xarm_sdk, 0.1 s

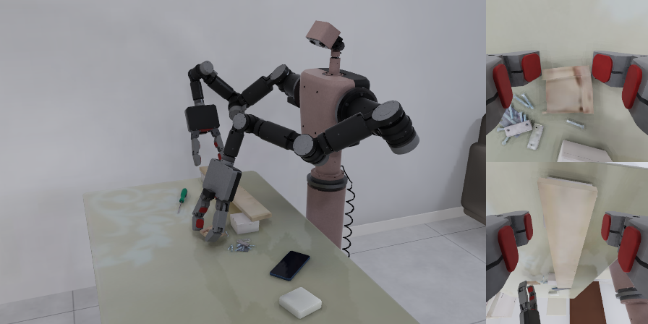R 373 -407 91, -4 47 -88, -100 -7 0, 105. L 566 154 36, 36 9 -93, 21 -98 -1, 52. Camera 952 1615 857, -32 -88 -34, -94 34 0
right.set_servo_cartesian([372.7, -407.1, 91.3, 179.7, 28.2, -86.0])
right.set_gripper_position(843)
left.set_servo_cartesian([566.2, 153.5, 36.3, -179.3, -22.0, 11.7])
left.set_gripper_position(418)

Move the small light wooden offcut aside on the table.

right.set_servo_cartesian([372.7, -407.1, 91.3, 179.6, 28.2, -86.2])
right.set_gripper_position(844)
left.set_servo_cartesian([566.3, 153.9, 39.1, -179.4, -21.8, 11.7])
left.set_gripper_position(293)
